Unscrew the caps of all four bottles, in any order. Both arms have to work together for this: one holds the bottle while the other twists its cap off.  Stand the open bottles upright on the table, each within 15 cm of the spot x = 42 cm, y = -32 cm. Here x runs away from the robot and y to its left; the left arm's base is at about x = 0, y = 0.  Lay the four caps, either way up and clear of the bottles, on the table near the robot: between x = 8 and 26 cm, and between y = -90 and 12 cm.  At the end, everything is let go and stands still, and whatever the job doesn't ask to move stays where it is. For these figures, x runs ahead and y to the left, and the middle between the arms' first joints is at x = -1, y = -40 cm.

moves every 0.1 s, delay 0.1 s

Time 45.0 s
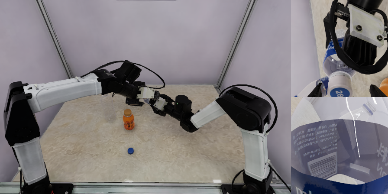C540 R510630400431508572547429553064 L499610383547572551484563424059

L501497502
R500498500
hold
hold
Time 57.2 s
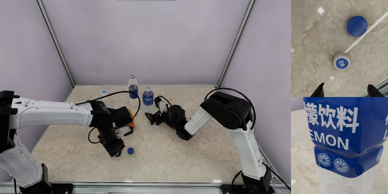C540 R508647397434517573574500567092 L466648333506600500567496426053

R486479444505495506500 L505422527539551485512
R484488440503494505500 L505423529543551487500
R486488445503494505500 L505424531546548490500
R488484451503495506500 L507423533549546491500
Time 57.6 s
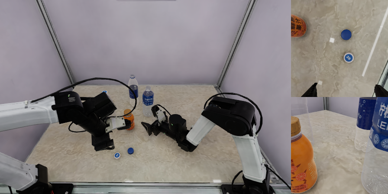C540 R503646380428515568569499573092 L465627335527595517526509404070

R492481462504496507500 L508429531548539493500
R495480469503498507500 L509433530545533494500
R499481479503499506500 L509444527537523494500
R501482486502500505500 L508452525530515494500
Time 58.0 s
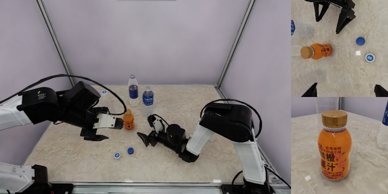C540 R497647364423514562562498578092 L465611338545583533484544412071

R504483494501501505500 L508461522523508494500
R505483498501501505500 L508466520518503493500
R506483499501501505500 L507468519515500492500
R506484499501501505500 L507469518513498491500
